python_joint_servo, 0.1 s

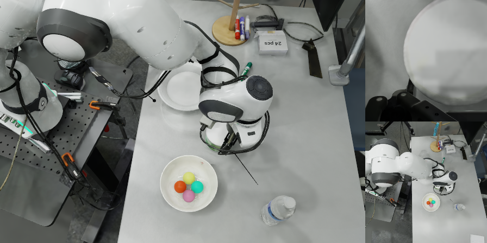R joints 11 47 2 -100 0 143 25, 618 148 40, -7 1 -100, 21 98 0, 88. Camera 604 -292 985, -15 43 -89, 94 34 0
arm.servo_j([0.198, 0.820, 0.030, -1.748, 0.000, 2.502, 0.443])
arm.gripper.move(0.088)

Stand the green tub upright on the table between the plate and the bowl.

arm.servo_j([0.203, 0.774, 0.015, -1.752, -0.005, 2.490, 0.452])
arm.gripper.move(0.089)
